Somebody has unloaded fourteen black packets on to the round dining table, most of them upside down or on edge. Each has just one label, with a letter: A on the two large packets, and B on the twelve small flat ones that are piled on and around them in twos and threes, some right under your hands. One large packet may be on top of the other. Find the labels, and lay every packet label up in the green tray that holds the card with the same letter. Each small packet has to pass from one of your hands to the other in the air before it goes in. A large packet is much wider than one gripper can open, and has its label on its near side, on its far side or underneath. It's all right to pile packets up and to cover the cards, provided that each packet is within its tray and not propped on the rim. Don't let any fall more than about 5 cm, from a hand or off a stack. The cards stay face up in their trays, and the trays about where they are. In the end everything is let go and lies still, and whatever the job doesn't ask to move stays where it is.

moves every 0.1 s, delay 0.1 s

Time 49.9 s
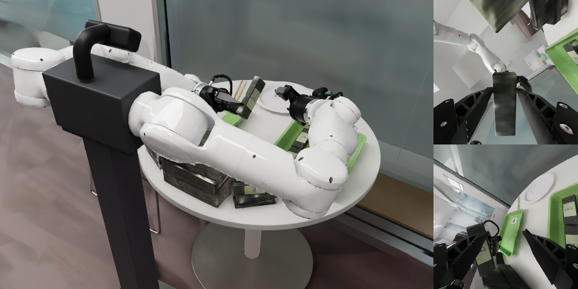C537 R547662525460528587555583499065e543631396 L524664518572480434553577535042e416630534

R486482500506498507500 L521487516474491503490
R487484500506497507500 L516490515478493503490
R490490499504498505500 L509495512485495502490
R494493500502499503500 L503498508490497500490
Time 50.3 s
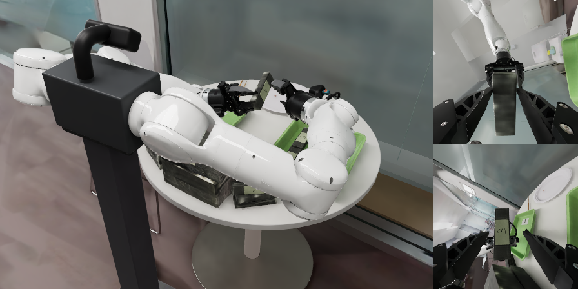C537 R543656525455517588546588507065e543631395 L533659524581465452546588514042e417638531

R496497500 L499499504494499500490
R498498500 L498500502
R498499500 L497499501
L496499502
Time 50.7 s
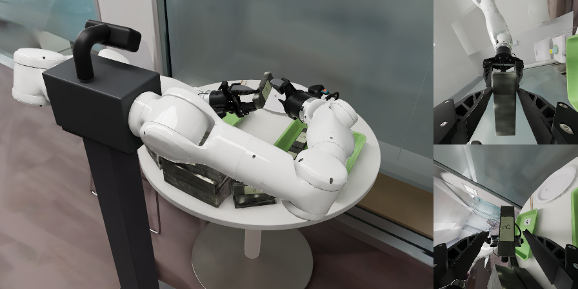C537 R542655525454515588545589508065e543631395 L534660525582463456545589509042e417639530

L496499502
L497499502
L498500501
hold
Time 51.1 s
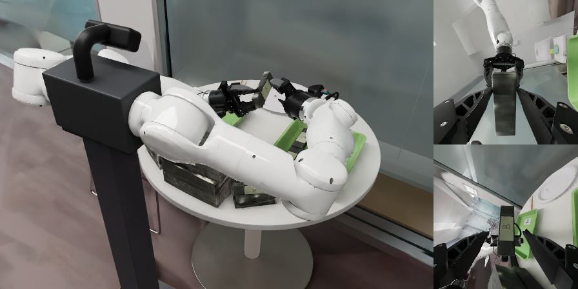C537 R541655525454515588545589508065e543631395 L533659526582463456545589508042e416639530

hold
hold
R495502510
R490504520
R488504524
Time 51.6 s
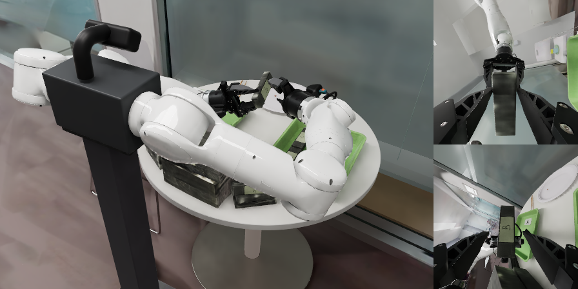C537 R540655528454515588545589509065e543633396 L533659526582462456545589508042e416639530

R489505524
R492504518500500499492
R495503511500500500492
R500502505500501500463
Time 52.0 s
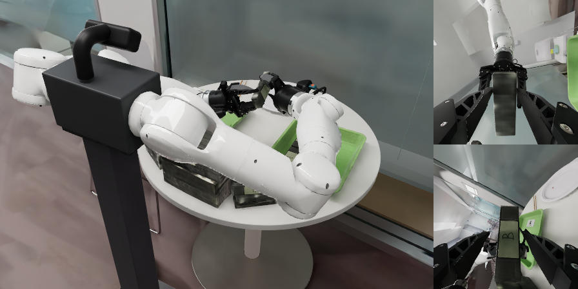C537 R535656536453514587544589509061e542639403 L533659526582462456545589508042e416639530

R501502502500500500467
R501500501500500500481
R500499501500500500485
R500499501500500500485 L500501500501500500521
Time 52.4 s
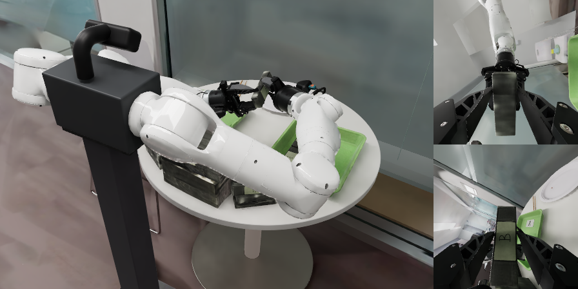C537 R535657537454515588544589509041e542640403 L533659526581462456546589508042e416639530

R500499501500500500485 L499501500501500500521
L499500500500500500516
hold
L495502502
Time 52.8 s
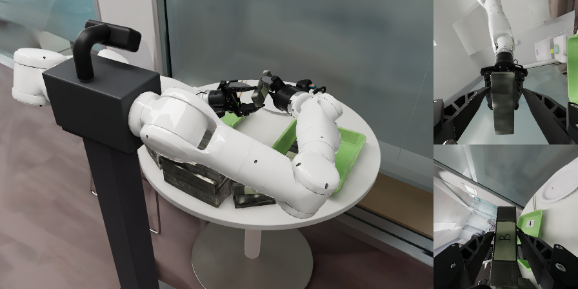C537 R535657537454514588544589509041e542640404 L533659526582462456545589509061e416640530

L490504505
R504502498498501498490 L482509510e484506503
R507504496497501496490 L476511513500500502500e479505504
R514507492495502492490 L473510519498496509500
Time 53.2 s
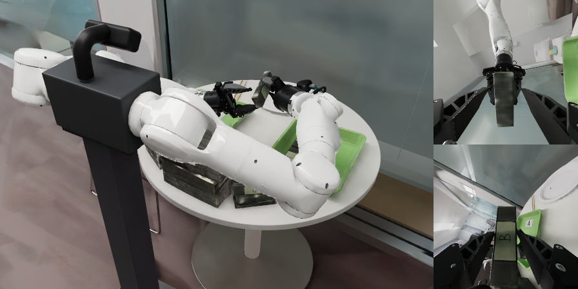C537 R536657537455517588546589507041e543639403 L528662529582463456545589509061e411640531

R520511489492503489490 L472508520497495516500
R524514487491504488490 L470505518495494521500
R525515487491504487490 L469506516495493525500
R524517487490504487490 L466507513495494526500
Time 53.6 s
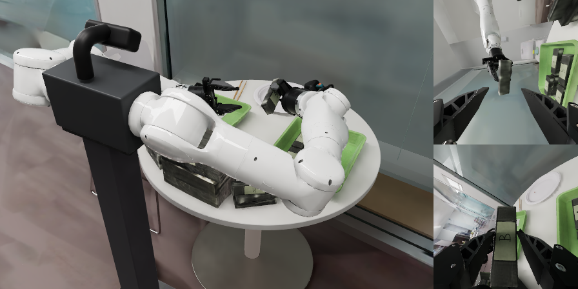C537 R545663532463533587559581495041e544635400 L516668538593485466518598507061e393632537

R524517487490504487490 L466507511495494526500
R524520487490504488490 L465510511495493527500
R525521486490504488490 L464510509495493527500
R525523486490504487490 L463511507495493527505
